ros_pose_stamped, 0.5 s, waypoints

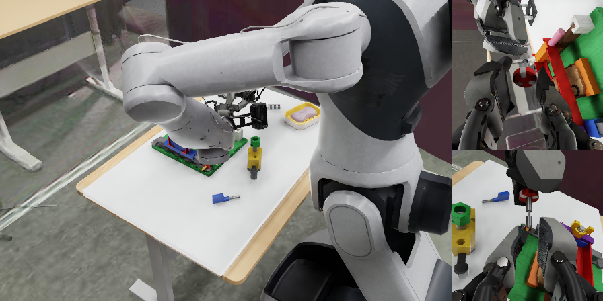R 359 -50 171, -23 96 -14, 91 26 32, 16. L 339 5 178, 37 -86 -34, -30 23 -92, 22. Camera -219 846 883, 43 -64 -64, -83 -56 0
right_pose: {position: {x: 0.3590, y: -0.0503, z: 0.1705}, orientation: {x: -0.366, y: -0.659, z: -0.486, w: 0.442}}
right_gripper: {position: 0.0160}
left_pose: {position: {x: 0.3386, y: 0.0049, z: 0.1782}, orientation: {x: -0.240, y: 0.783, z: -0.571, w: 0.063}}
left_gripper: {position: 0.0223}

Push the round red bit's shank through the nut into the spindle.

right_pose: {position: {x: 0.3649, y: -0.0760, z: 0.1727}, orientation: {x: -0.368, y: -0.662, z: -0.482, w: 0.440}}
right_gripper: {position: 0.0172}
left_pose: {position: {x: 0.3387, y: 0.0049, z: 0.1782}, orientation: {x: -0.240, y: 0.783, z: -0.571, w: 0.063}}
left_gripper: {position: 0.0000}
